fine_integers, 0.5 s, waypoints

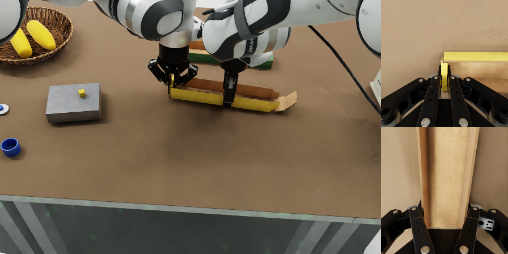R 501 -127 9, -1 1 -100, -100 10 1, 56. L 515 25 17, 1 3 -100, -13 -99 -3, 9. Camera -246 -17 721, 66 -1 -75, 3 -100 4
50147,-12726,910,-21116,23254,236,5628,51501,2483,1712,-31071,1995,-55,933

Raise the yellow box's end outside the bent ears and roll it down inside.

49938,-14228,5562,-21070,23352,34,6873,51297,2364,1724,-31206,2022,-188,42
